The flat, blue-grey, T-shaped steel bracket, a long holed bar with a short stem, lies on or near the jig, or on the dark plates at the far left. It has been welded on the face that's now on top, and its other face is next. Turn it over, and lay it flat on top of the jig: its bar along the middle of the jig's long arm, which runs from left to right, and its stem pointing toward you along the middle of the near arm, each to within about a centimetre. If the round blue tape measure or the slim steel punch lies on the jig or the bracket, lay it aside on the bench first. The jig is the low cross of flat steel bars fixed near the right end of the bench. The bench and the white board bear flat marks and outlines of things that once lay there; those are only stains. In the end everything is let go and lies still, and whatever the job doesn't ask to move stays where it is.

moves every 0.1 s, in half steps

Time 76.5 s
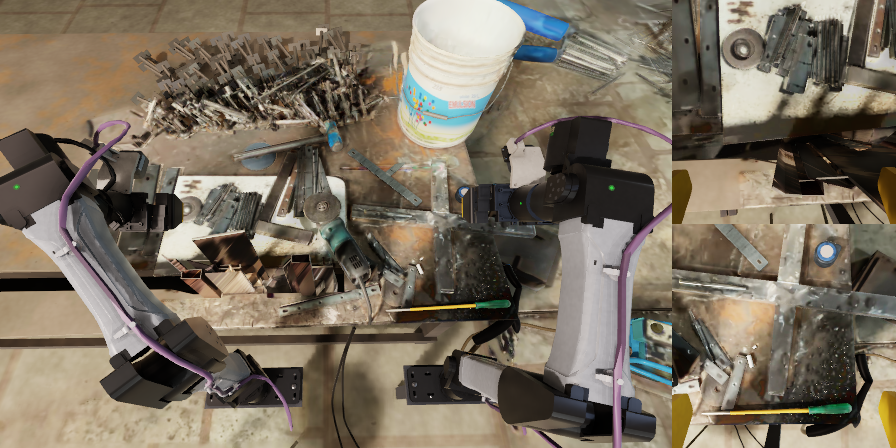C562 R576636332498588548600501502093 L416635330501588548600500497093

R495504503500496500460
R491510509498492500460
R479524519498480498462
R467534532497468495482
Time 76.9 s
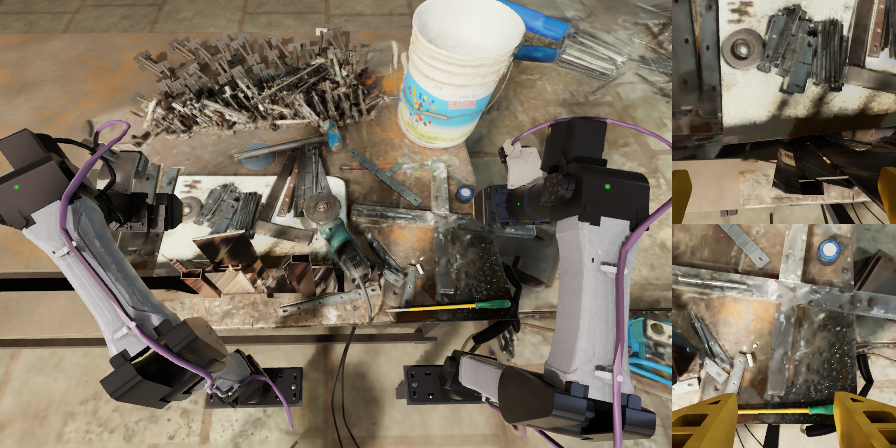C562 R575638332497589546600501505041 L416635330501588548600500497093

R456544542497456495491
R449546549499450496500
R445546551501446496500
R443544551501444496500
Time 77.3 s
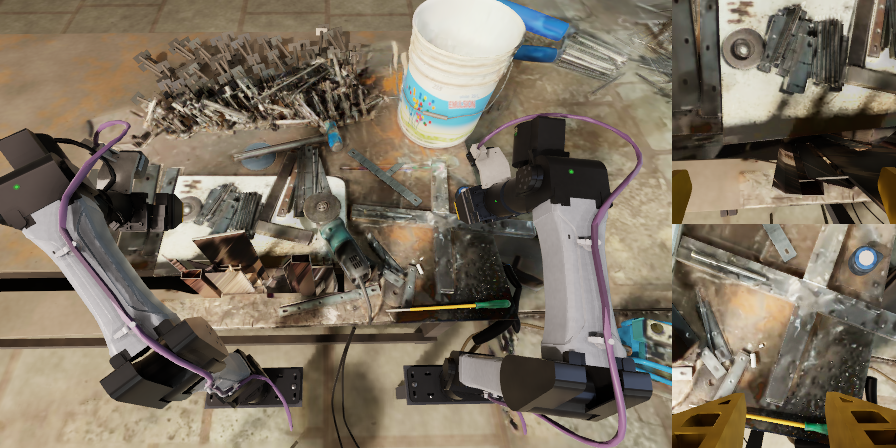C562 R568646338490591541596499527037 L416635330501588548600500497093

R443544551503442496500
R443546551500442498500
R441546548500442498500
R439546548500442498500
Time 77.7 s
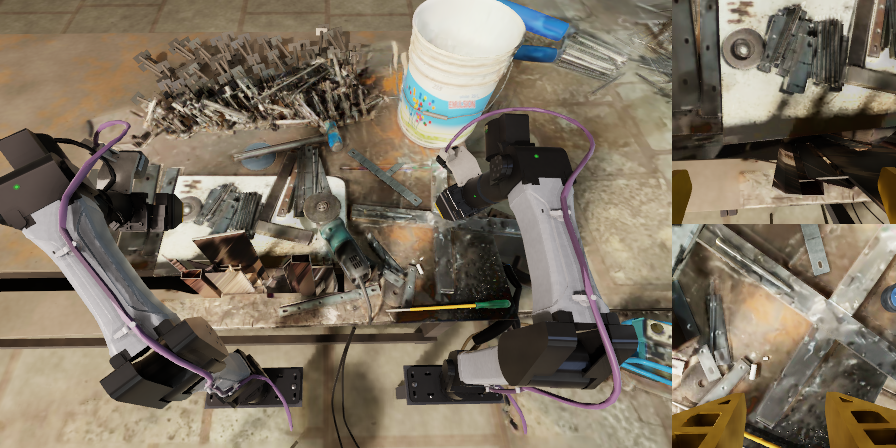C562 R561655345483592534586498550037 L416635330501588548600500497093

R437544548500442498500
R437542546500442500500
R439540548502442500500
R439534550504442501500
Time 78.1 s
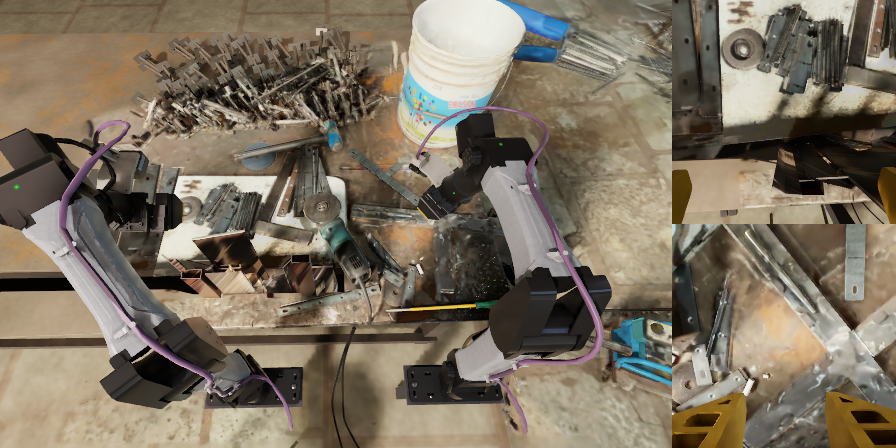C562 R554665352477594524570499571037 L416635330501588548600500497093

R439530550504442501500
R437530550502442502500
R437534548502442502500
R438538542500442502500
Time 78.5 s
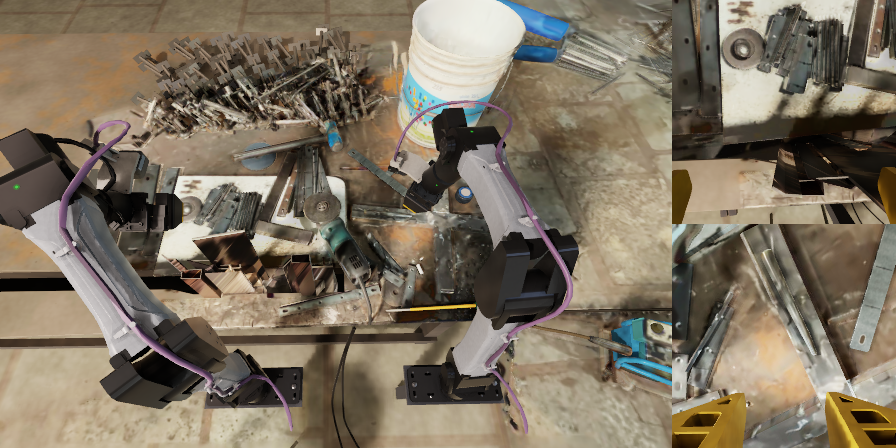C562 R546672360474595517550498587037 L416635330501588548600500497093

R439540536496440501500
R437540536496440501500
R442548526494446501500
R448560511490450501500
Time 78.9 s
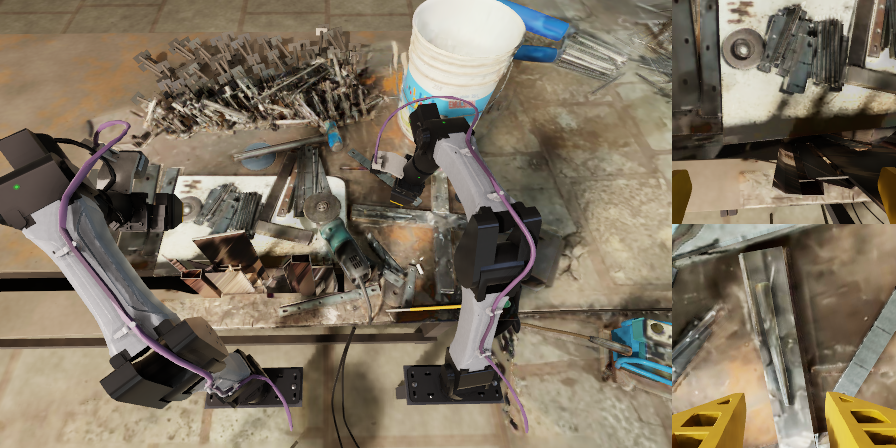C562 R539679369472595513528495596037 L416635330501588548600500497093

R462566497488462502500
R473564492490472503500
R479556489491482505500
R481538489493486505500
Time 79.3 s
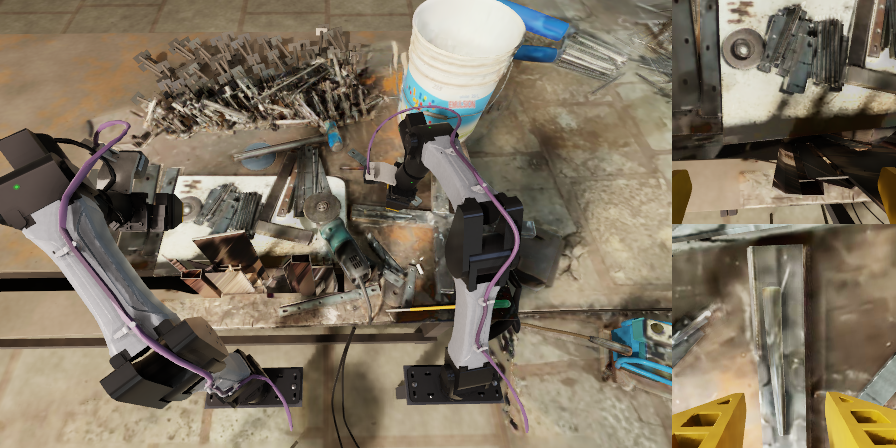C562 R537689370473596506515498599037 L416635330501588548600500497093

R477540489493488507500
R476540487493490507500
R476542483491492507500
R476540483489492507500
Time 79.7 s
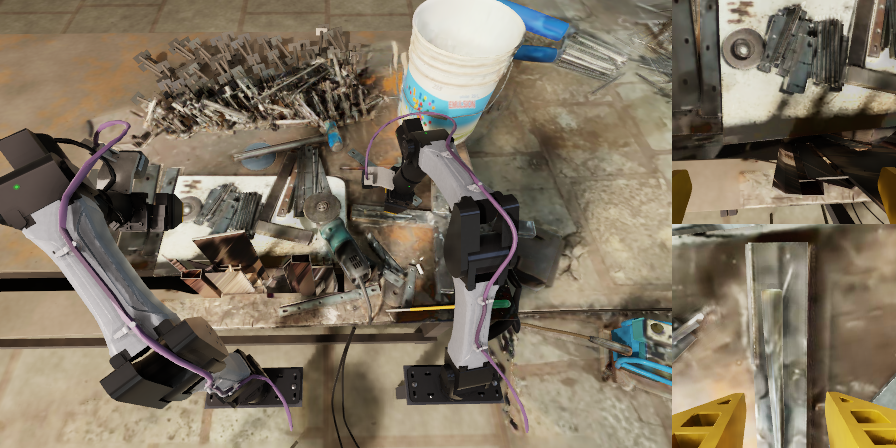C562 R536693370473596505512498599037 L416635330501588548600500497093

R478536487491492509500
R480528485491492509500
R486514486493496507500
R492500487493498505500
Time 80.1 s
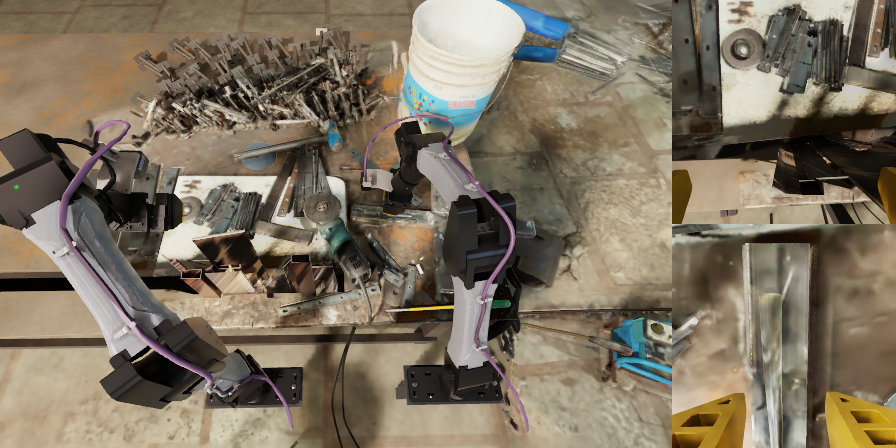C562 R535695371472596505512498599037 L416635330501588548600500497093

R492500487494498503500
R492500487494498503500
R492500487493498505500
R492500487493498505500
R492500487493498505500
R492500487493498505500
R492500487493498505500
R492500487494498503500
R494500487494498503500
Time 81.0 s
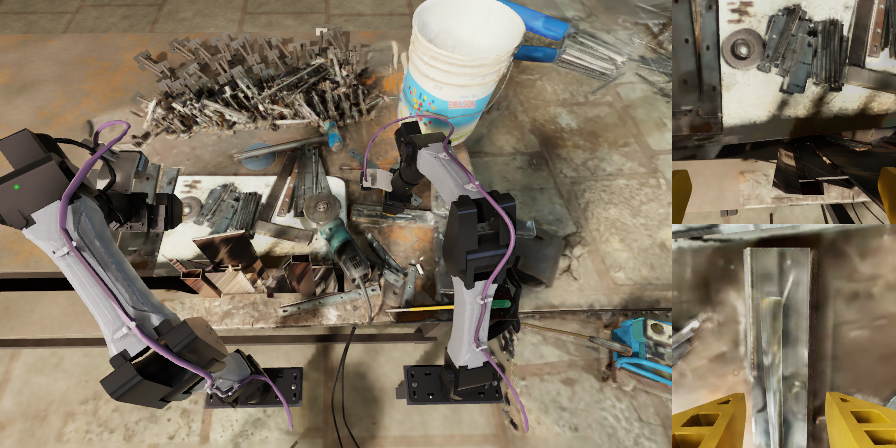C562 R535695370471596505511498599037 L416635330501588548600500497093

R496500487494498501500
R496500487494498501500
R496500487494498501500
R496500487494498501500
R498500488494498501500
R497502490494498499500
R497502490
R497502490
R497500490
R497500490
R497500490
R497500490
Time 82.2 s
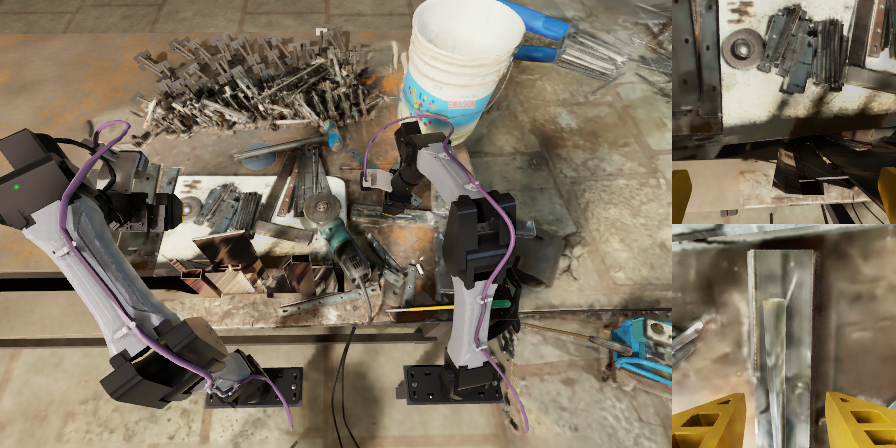C562 R535695370471595504511499599037 L416635330501588548600500497093

R497500492
R497500494
R497500495
R497500495
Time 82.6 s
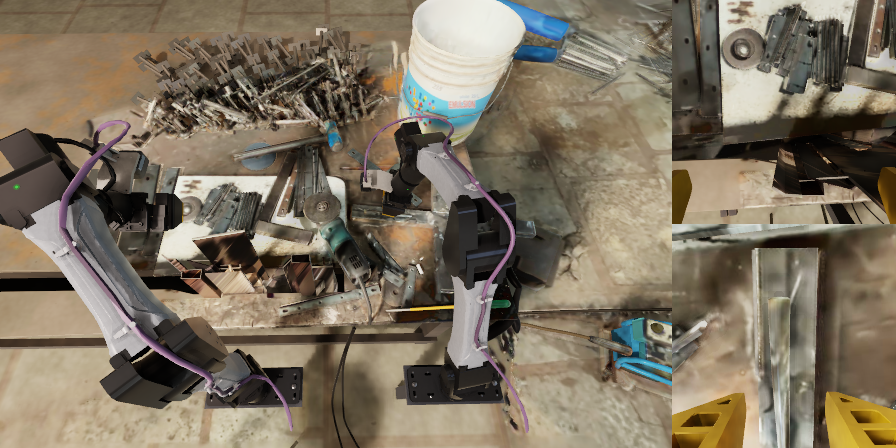C562 R535695369471596503511500599037 L416635330501588548600500497093

R497500495
R496500497
R496500497
R496500497
R496500497
R496500497
R496500497
hold
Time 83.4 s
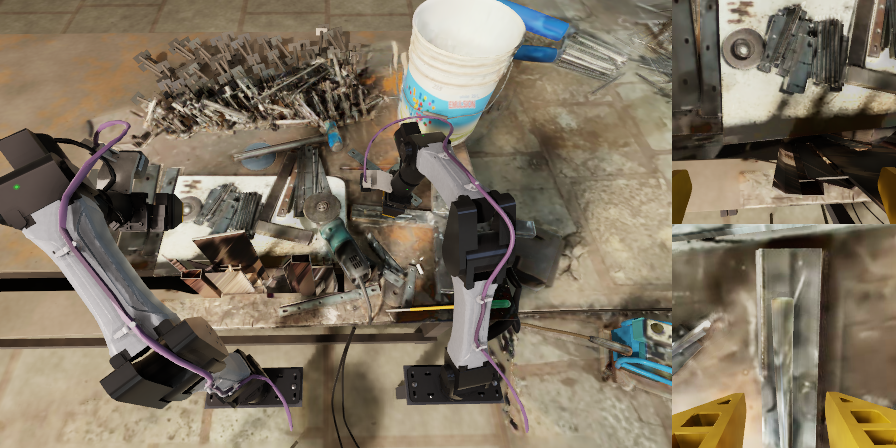C562 R534695369471596502511501599037 L416635330501588548600500497093

hold
hold
hold
hold
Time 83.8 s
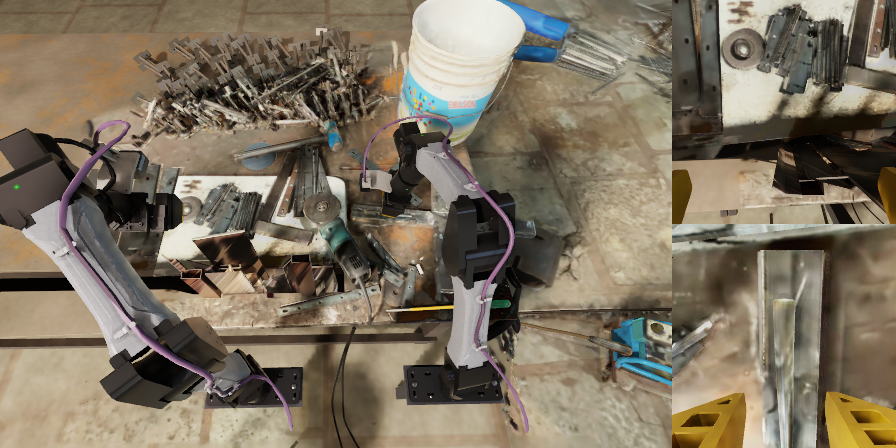C562 R534695369471596502511501599037 L416635330501588548600500497093

hold
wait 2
R499520504500500502493
R499534506500500502493
R499538508
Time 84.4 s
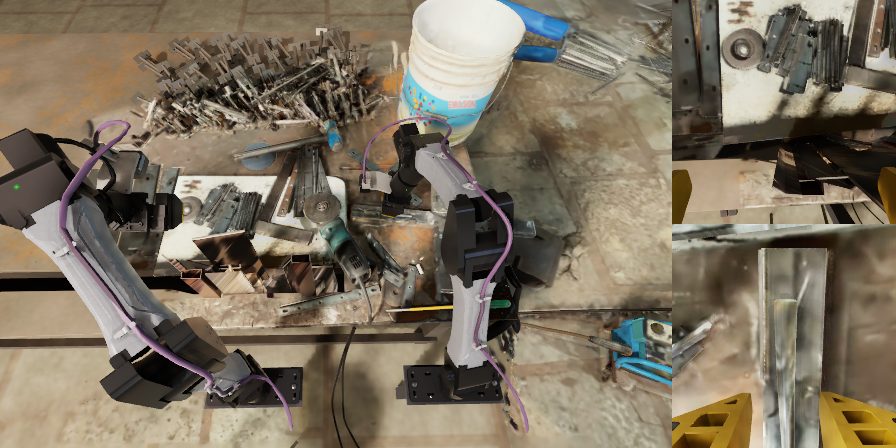C562 R534697369471596501510502599031 L416635331501588548600500497093

R501542508
R501540506
R501538504
R501530506
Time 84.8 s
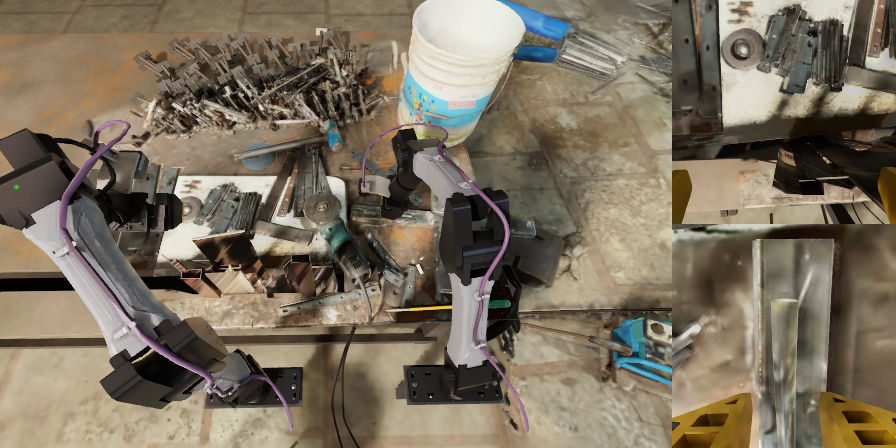C562 R534701369471596500510503599030 L416635331501588548600500497093

R501528506
R501528506
R501532504
R501534504
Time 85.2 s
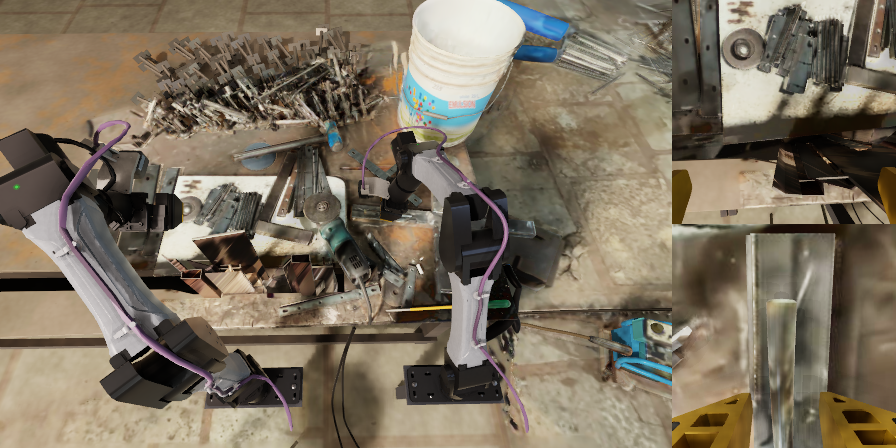C562 R534703369471596501510502599030 L416635331501588548600500497093

R502532502
R501524504
R502518502
R501514504
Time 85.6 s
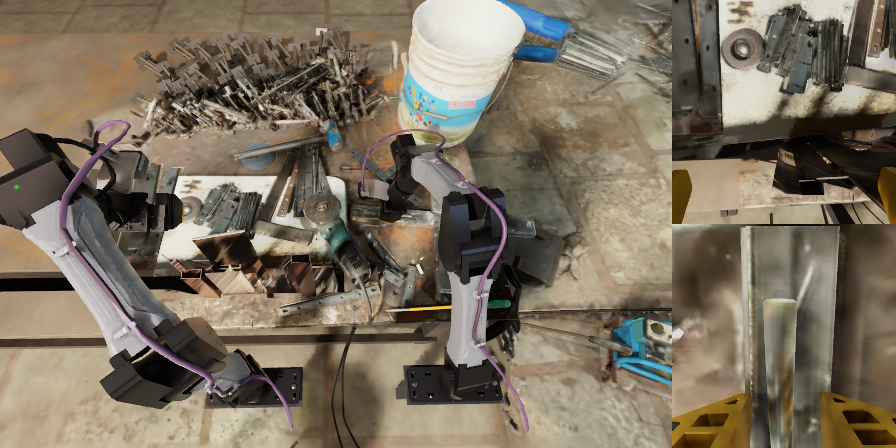C562 R534705369471596501510502599030 L416635331501588548600500497093

R502514502
R502514500
R502512500
R502512500
R502514500
R502514500
R502512500
R502512500
R502514500
R502514500
R502514500502502500470
R502514500502502500470
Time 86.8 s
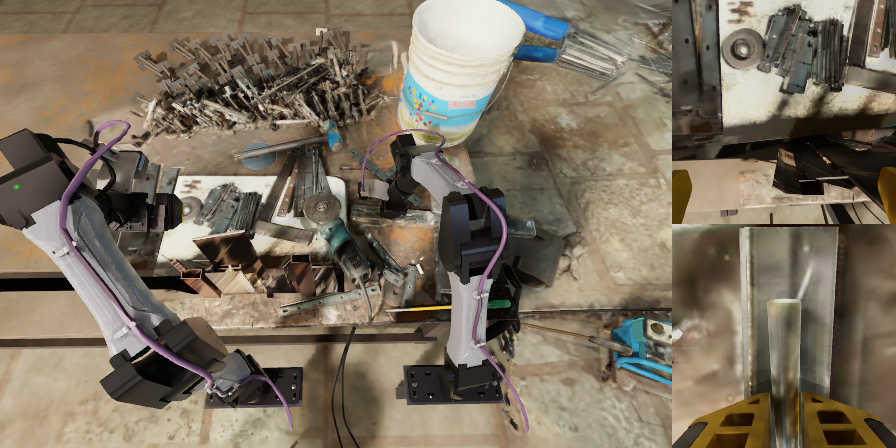C562 R534705369470596501510502599011 L415635331501588548600500497093

R502514500502502500489
R504514501502502500490
R504516499502502500490
R504516499
R505508497
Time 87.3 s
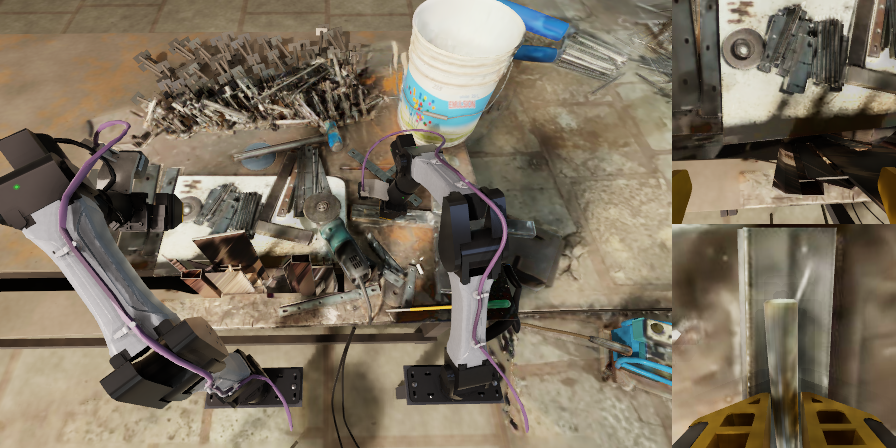C562 R534705370470595501510502599011 L415635331501588548600500497093

R505502497
R507482493
R509462491
R520446474500506500490
R530430458500512500490
R543432435502522500490
R553436426506532501490
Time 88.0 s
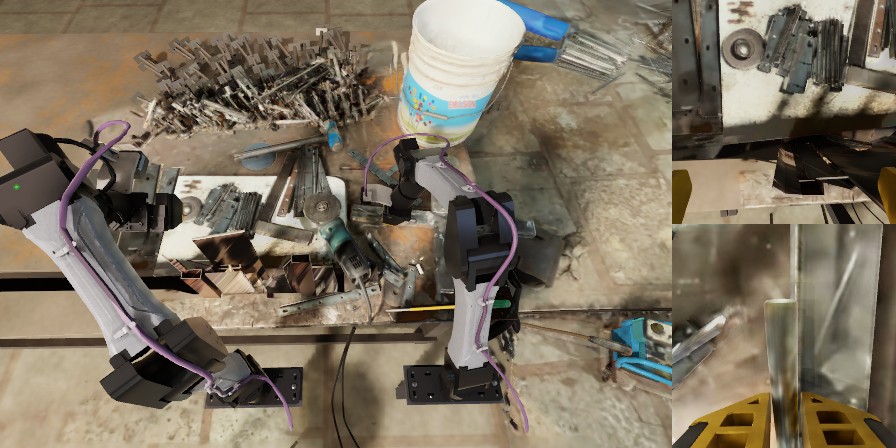C562 R536703361471596498513506599011 L415635331501588548600500497093

R545446454508530501490
R542474475514532500490
R536498485514530500490
R533504482512528500490
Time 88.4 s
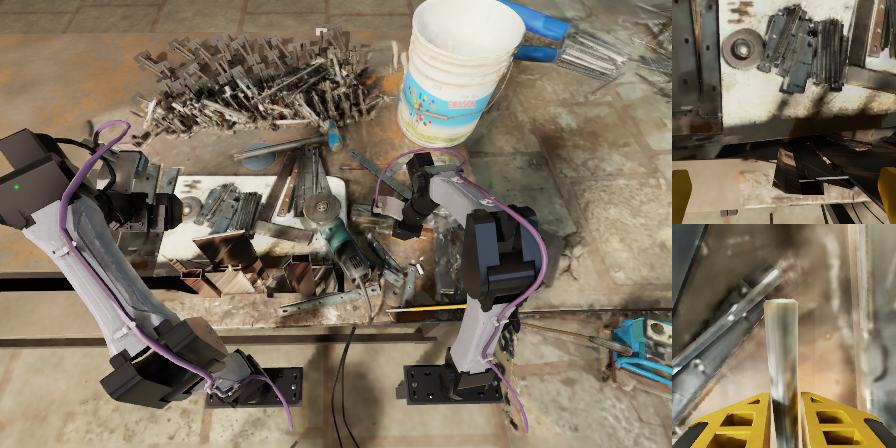C562 R542703351471596498524509597011 L415635331501588548600500497093

R529502498514522498490
R522498517520518499490
R519498521520514499490
R520496519518512498490
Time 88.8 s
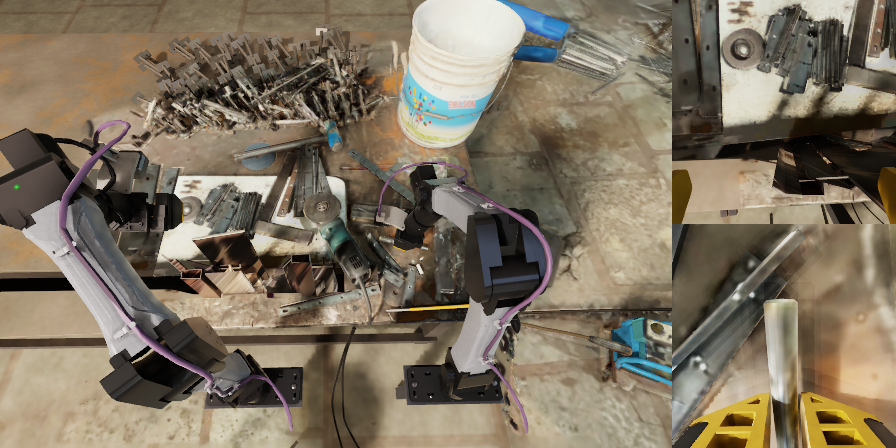C562 R543709348471596500528509595011 L415635331501588548600500497093

R519488523518512498490
R517486523518510498490
R515488522516510498490
R515490520514510498490
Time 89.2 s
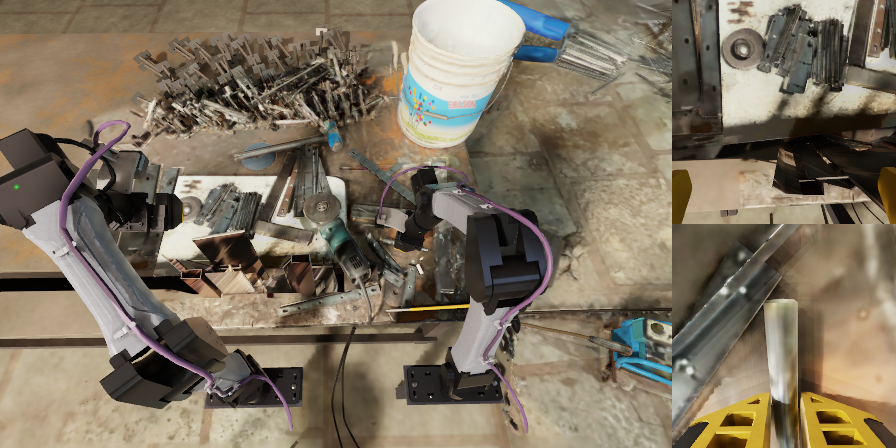C562 R543711348470596502529507595011 L415635331501588548600500497093

R516492518514508498490
R516492514512508498490
R516496514510508497490
R516500514510508497490
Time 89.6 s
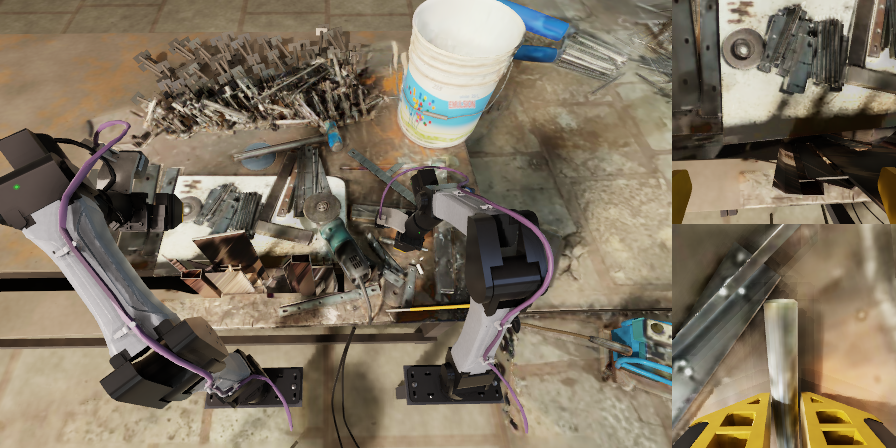C562 R543711348470595503529506595011 L415635331501588548600500497093

R516500514510508497490
R516500514510508497490
R516500514510508497490
R516500514510508497490
R516500514508508497490
R516500514509508495490
R516500514509508495490
R516500514508508497490
R516500514508508497490
R516500514509508495490
R516500514509508495490
R516500514508508497490
R516500514508508497490
R516498514509508495522
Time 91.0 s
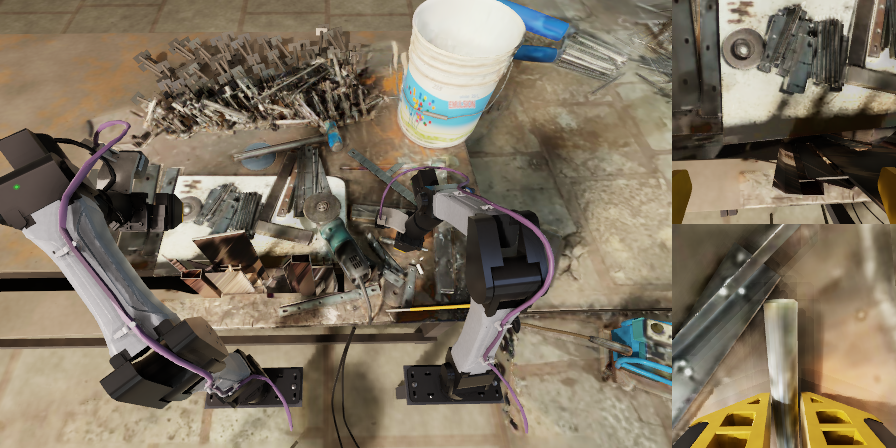C562 R543711348470595503529506595013 L415635331501588548600500497093

R516498514509508495522
R516498514509508495517
R516500512509508495500
R517490510507508495500
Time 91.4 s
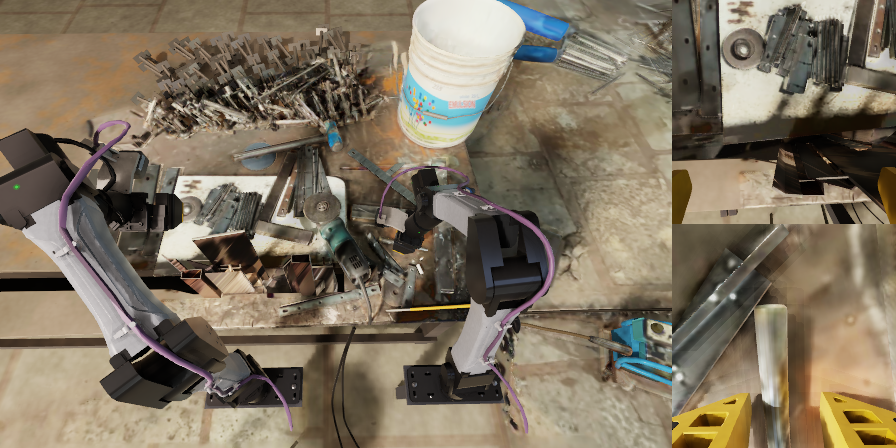C562 R543711349469595505529504596031 L415635331501588548600500497093

R517480506505508495500
R517450508505508495500
R516422514505508495500
R514388530506510497500
R512364546508510497500
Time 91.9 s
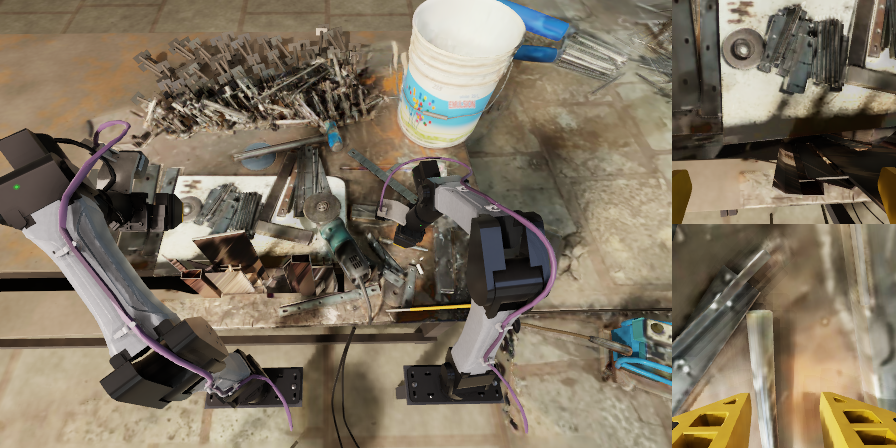C562 R543703353470595507530502595031 L415635331501588548600500497093

R506382557508516501519
R502410559506522503519
R502446547499522504510
R495478554497526506500
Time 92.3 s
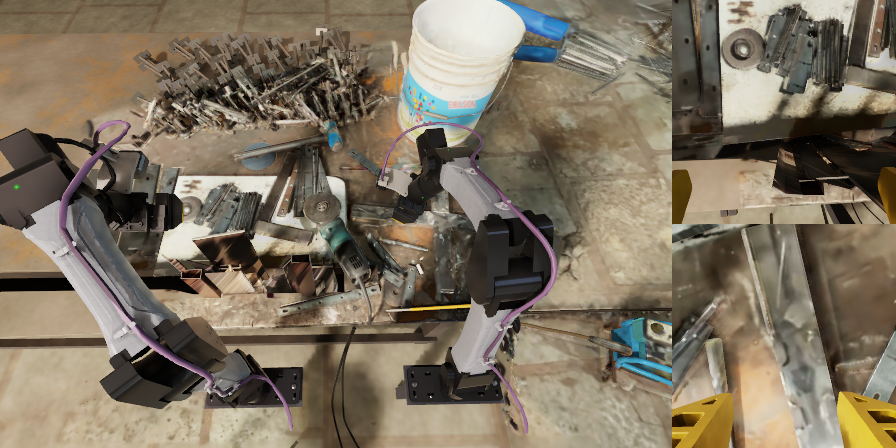C562 R542688365469593517536495593050 L415635331501588548600500497093

R489498563499528510500
R483500576502532512500
R486494561505526511500
R482486572511526512500
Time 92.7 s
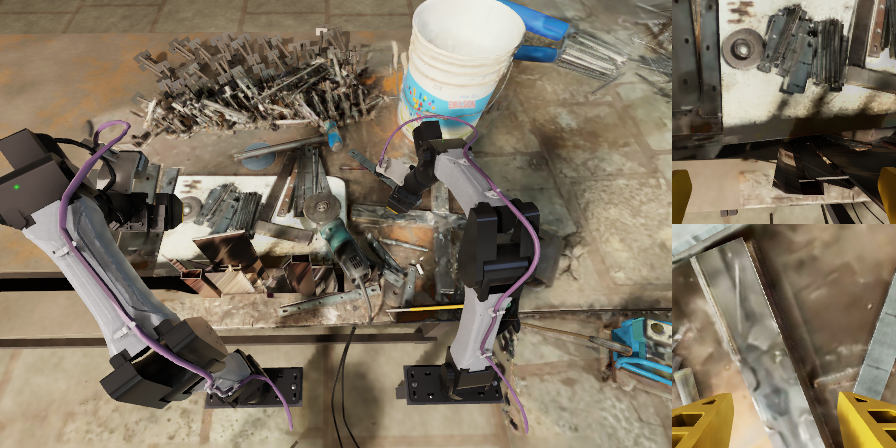C562 R541691373468593519548498588050 L415635331501588548600500497093

R476482586514526514500
R469484605518528515500
R472488583516522512500
R471486581516522514500
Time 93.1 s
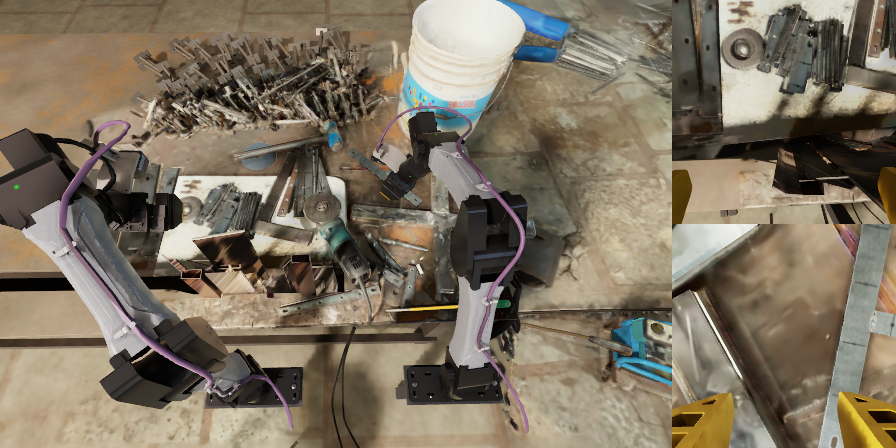C562 R539691384467591527557497582050 L415635331501588548600500497093

R472482589516526514500
R467480608520528517500
R472482585518522513500
R475494581516520514500
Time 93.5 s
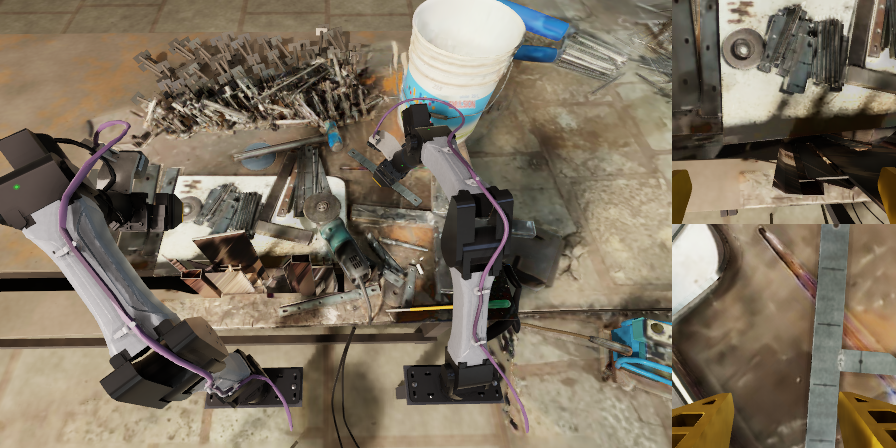C562 R535691394466588534565496576050 L415635331501588548600500497093

R474502585514520514500
R474504597516520514500
R476516584514514516500
R479518564512508516500
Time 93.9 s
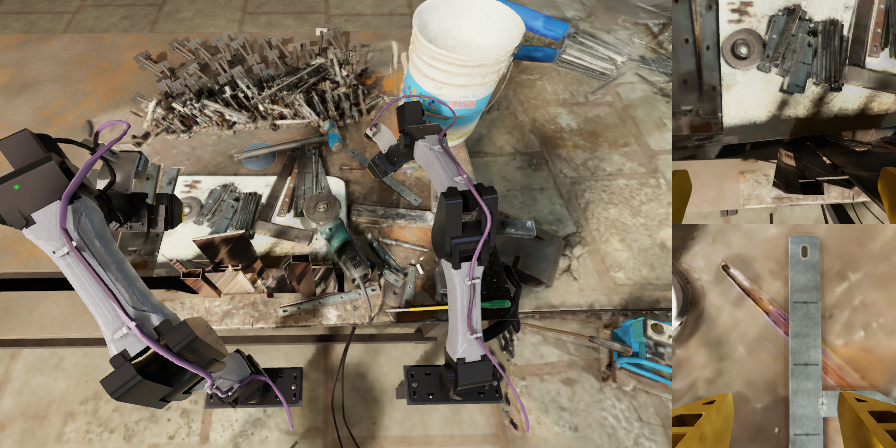C562 R533696405465585539571497570050 L415635331501588548600500497093

R481514552510504514500
R481506548512502514500
R486500544513502512500
R487494539513502512500
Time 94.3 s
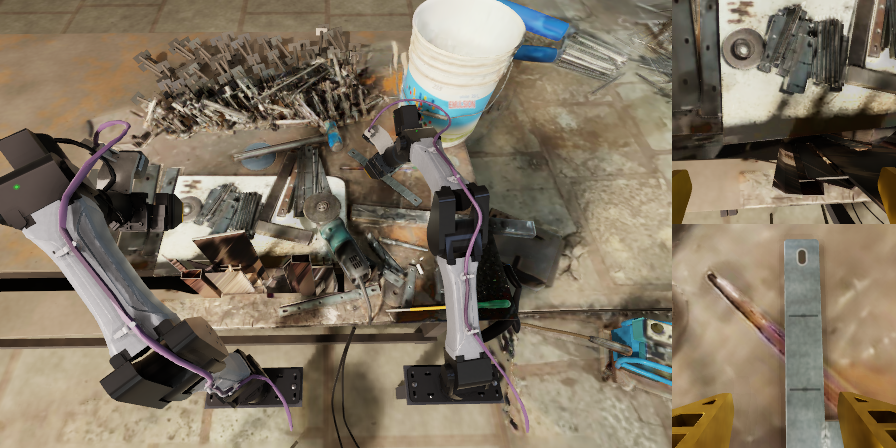C562 R531701409462584539572500570050 L415635331501588548600500497093

R489492537511502510500
R491494535511502510500
R493496533511500510500
R494502529509500509500
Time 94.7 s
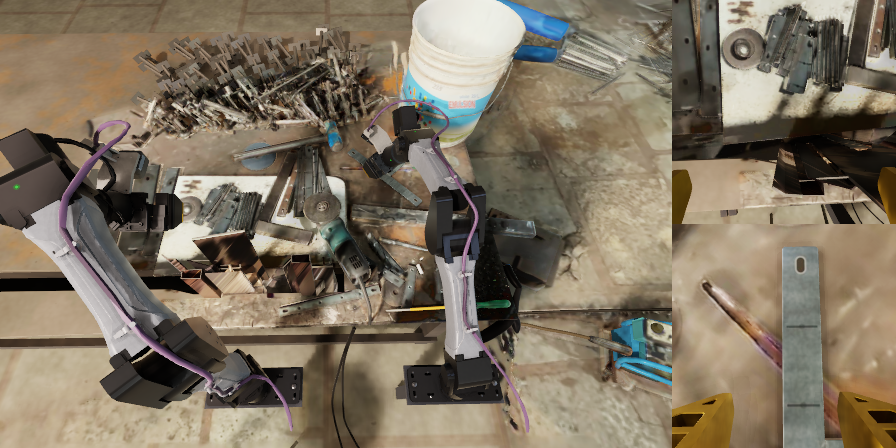C562 R530703410460583540571501570050 L415635331501588548600500497093

R494498531509500509500
R492492529511500508500
R494486525511500508500
R495484522509502505500
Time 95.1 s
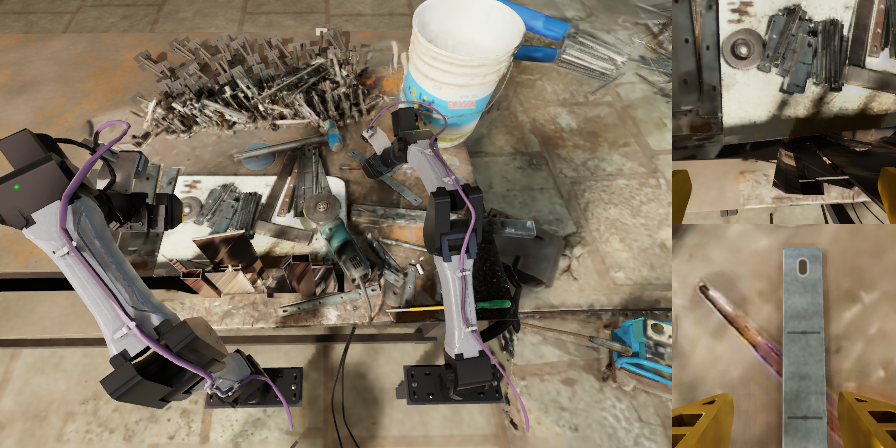C562 R529704411459582539571502571050 L415635331501588548600500497093

R497484522509502505500
R497484522509502505500
R499484522509502505500
R497484522509502505500
R497484522509502505500
R497484522509502505500
R497484522509502505500
R497484522509502505500
R497486520509502505500
R498490516508502503500
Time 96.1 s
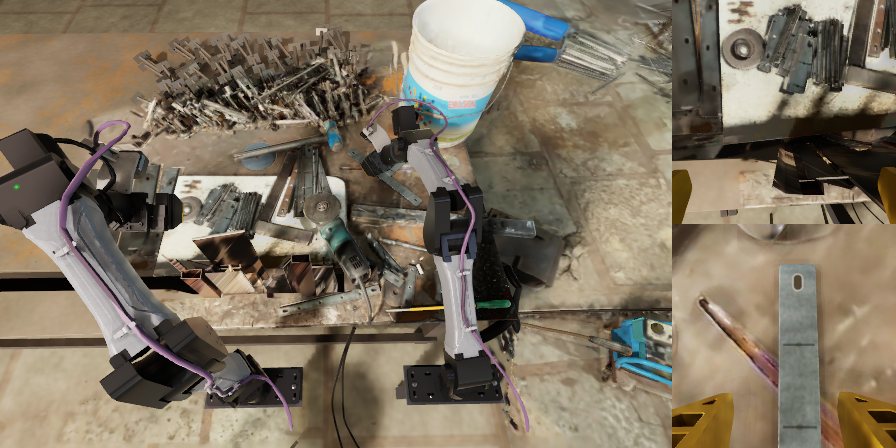C562 R529703413457580542571501570050 L415635331501588548600500497093

R501496508
R501498504
hold
hold
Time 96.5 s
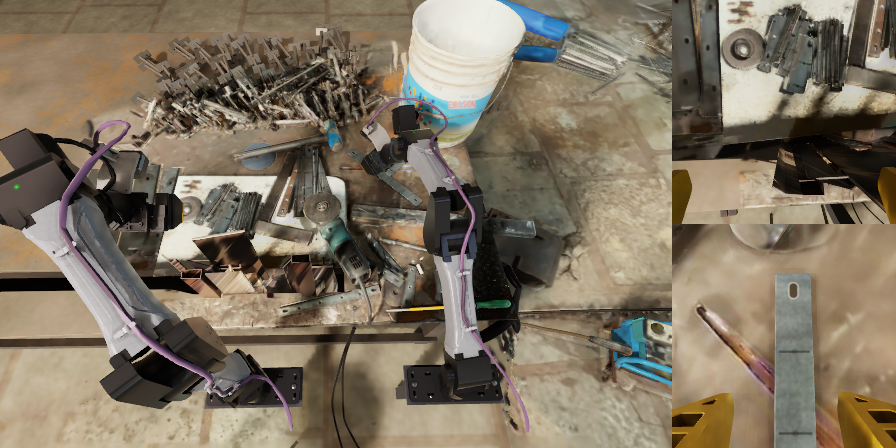C562 R529702414457579543571500570050 L415635331501588548600500497093

hold
hold
hold
R502504498
R502504498
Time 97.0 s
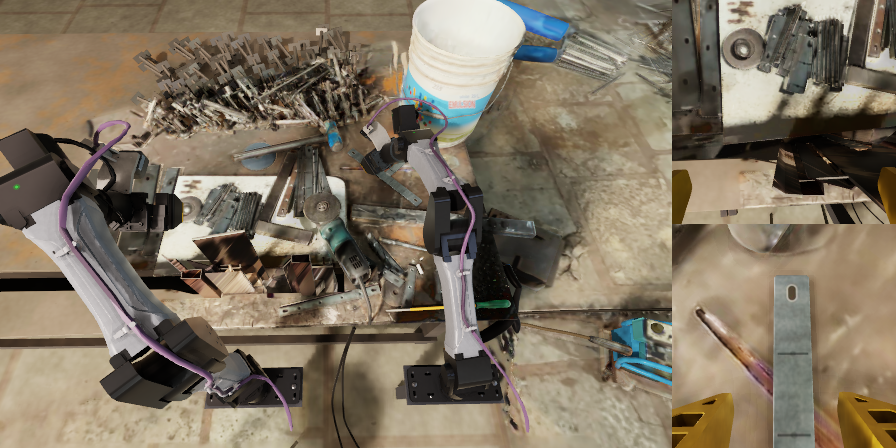C562 R528702414457579544571500570050 L415635331501588548600500497093

R503504496
R503504496
R506520497
R510532497
R510532497
R510530499
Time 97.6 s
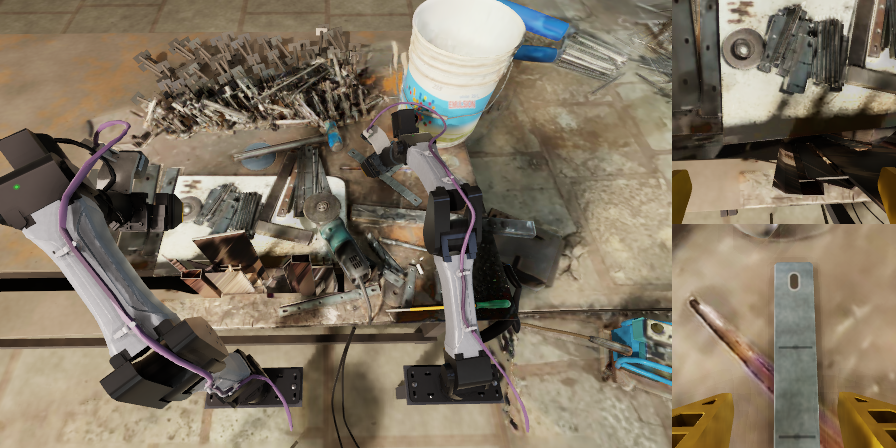C562 R529705414457579543571501570050 L415635331501588548600500497093

R510528503
R508532501
R506530499
R506532499
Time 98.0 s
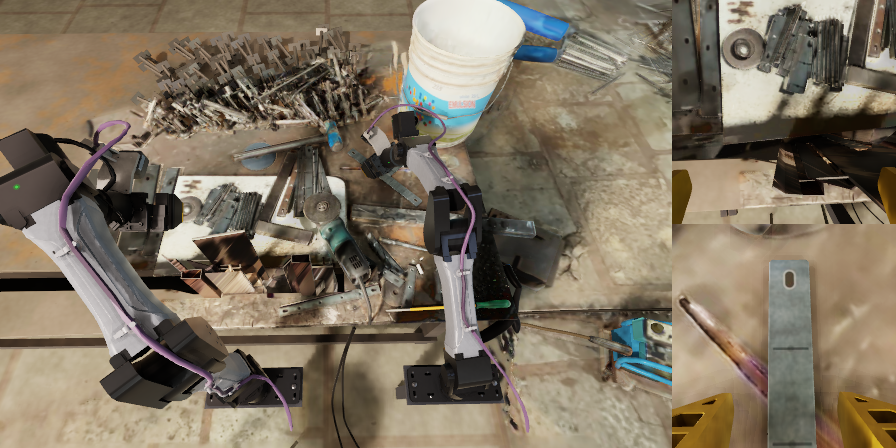C562 R529707415457579545572500570050 L415635331501588548600500497093

R506534497
R506536497
R506538497
R506532497
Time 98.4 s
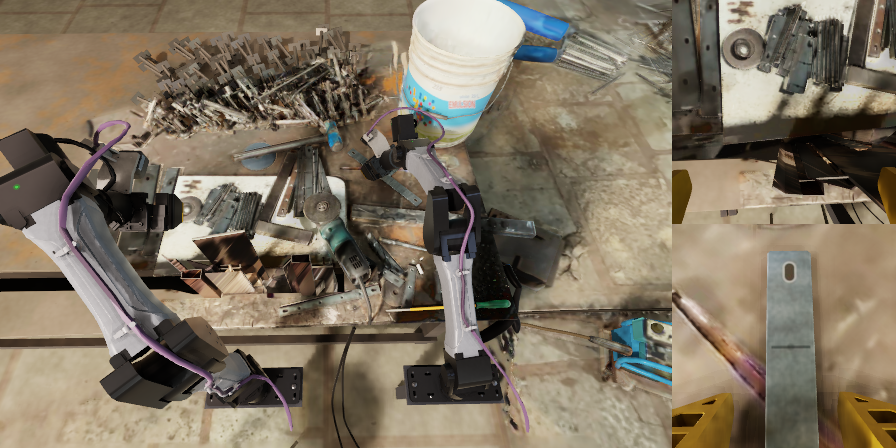C562 R529710415457578545572500570050 L415635331501588548600500497093

R506524497
R507520495
R506518497
R507518495
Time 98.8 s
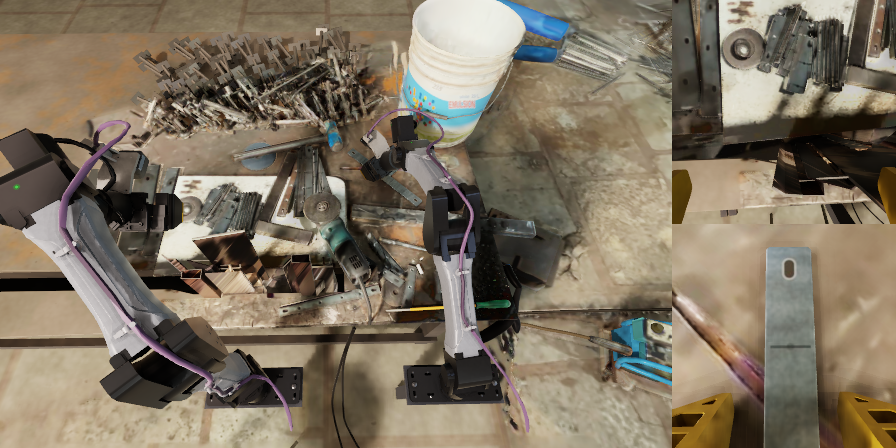C562 R529710415457578545572500570050 L415635331501588548600500497093

R505516495
R505518495
R507518495
R507518495
R505518495
R507518495
R507518495
R507516495
R505516495
R505516495
R505508495496498499460
R507502495496498499460
R507502495496498499469
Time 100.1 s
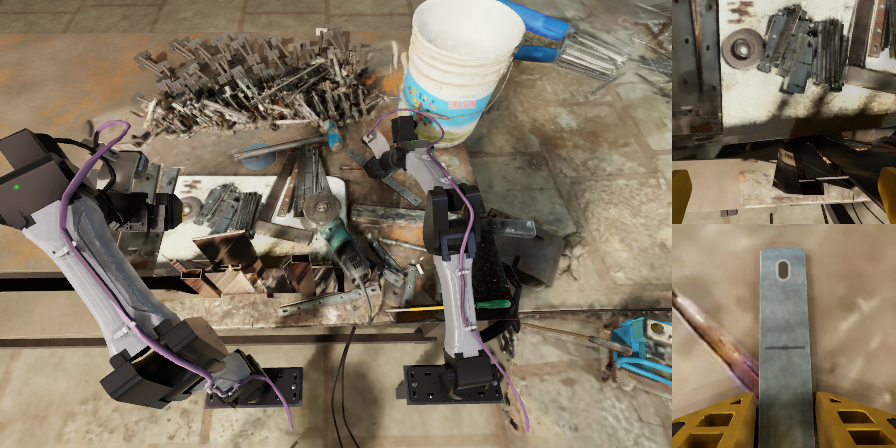C562 R529710415456578545572500570027 L415635331501588548600500497093

R507504495496500499474
R507504495496500499474
R507504495496500499474
R507494495
R507484495
R497474492495496503490
R487462488495492509490
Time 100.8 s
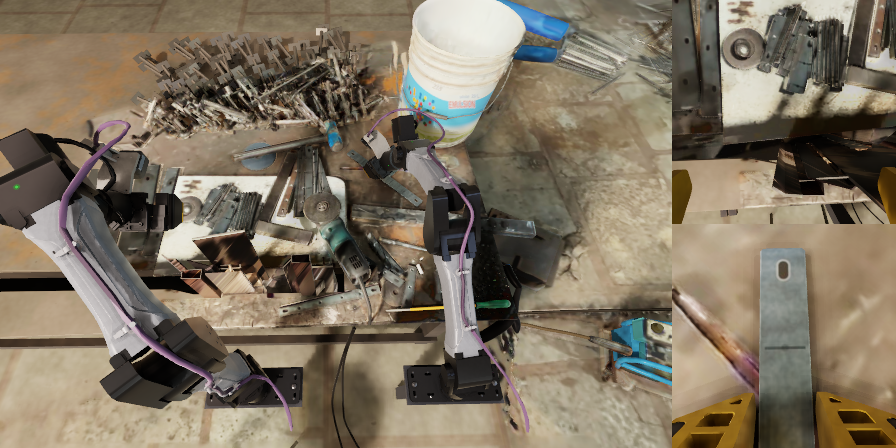C562 R529710414456578544571501570027 L415635331501588548600500497093

R487464490497492510490
R488466496499492508490
R492468501503494505490
R494470503503496505490
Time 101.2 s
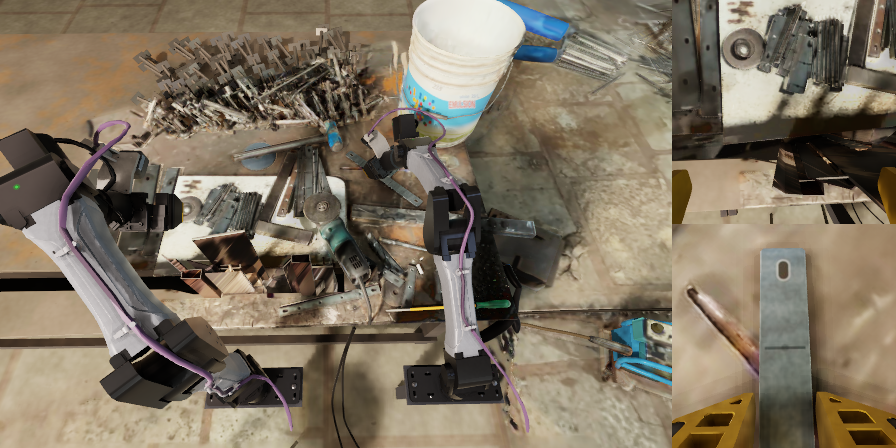C562 R528709413453579540570505571027 L415635331501588548600500497093

R494470503504496503490
R494470503504496503490
R494470503504496503490
R495472503506496503490
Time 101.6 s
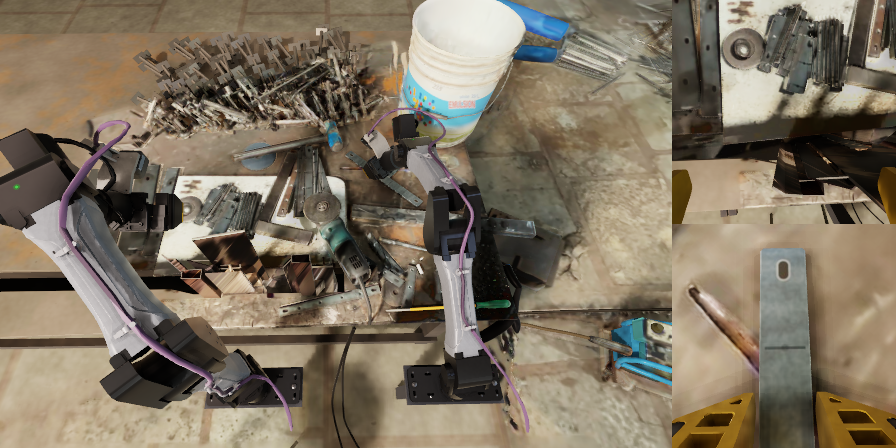C562 R528709413453579540570506571027 L415635331501588548600500497093

R495472505506496503490
R495472505506498503490
R495472505506498503490
R495472505506498503490
R495472505506498503490
R495472505506496503490
R495472505506498503490
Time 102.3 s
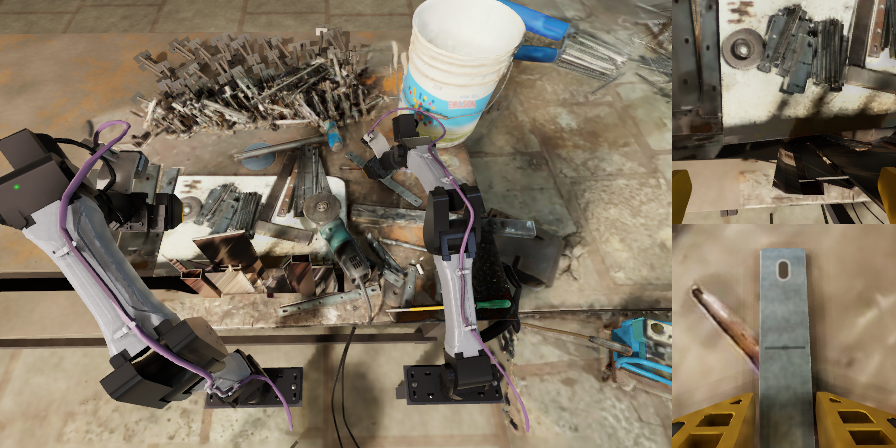C562 R528709412452579539570507572027 L415635331501588548600500497093

R497474506506498501490
R499476508506498501490
R499476508
R499476508506498501490
